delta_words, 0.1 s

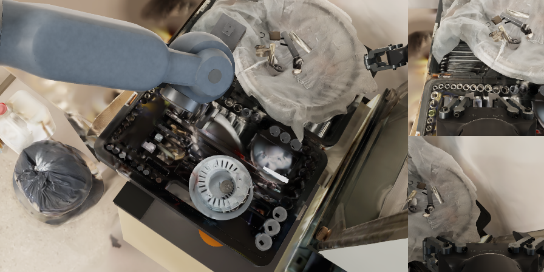R 456 639 417, 24 84 49, 92 -36 17, 103. L 137 778 395, 22 90 37, 86 0 -52, 27. Camera 870, 14 93 34, 99 -15 0

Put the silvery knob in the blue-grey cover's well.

R right 0 tipaway 0 L right 31 up 13 away 9 tipaway 3 ccw 1 tipright 2 open 5
